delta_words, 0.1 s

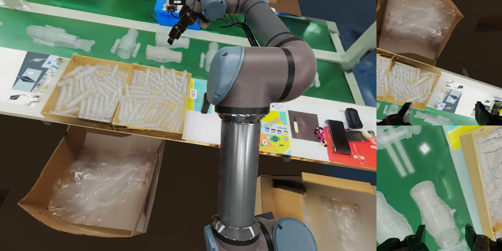R -1 620 783, -43 90 -1, -45 -22 -86, 60. L -423 333 216, -12 87 47, -97 0 -23, 88. Camera 757, 9 87 49, 99 -11 0

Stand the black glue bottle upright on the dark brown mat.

R right 2 down 1 near 3 tipnear 1 cw 1
